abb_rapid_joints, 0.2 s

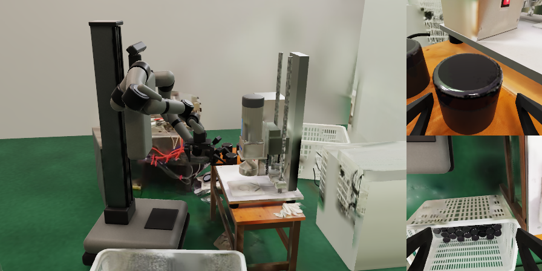R joints -54 73 -74 -141 -8 59 -58, 308 -192 170, 1 -2 -100, 100 -2 1, 89. L joints 4 50 -42 -95 28 -30 7, 430 136 28, 87 -46 -16, -47 -88 1, 89. Camera 468 -1759 862, -9 94 -34, 100 9 0
T_ROB_R: MoveAbsJ [-54.0,72.7,-74.1,-140.7,-7.6,58.7,-57.9], vmax, fine, tool0;
T_ROB_R: g_MoveTo 89.1;
T_ROB_L: MoveAbsJ [3.7,50.2,-42.1,-95.1,27.9,-29.8,6.9], vmax, fine, tool0;
T_ROB_L: g_MoveTo 89.2;

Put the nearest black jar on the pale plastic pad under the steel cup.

T_ROB_L: MoveAbsJ [5.2,48.9,-38.4,-95.3,26.9,-28.1,5.1], vmax, fine, tool0;
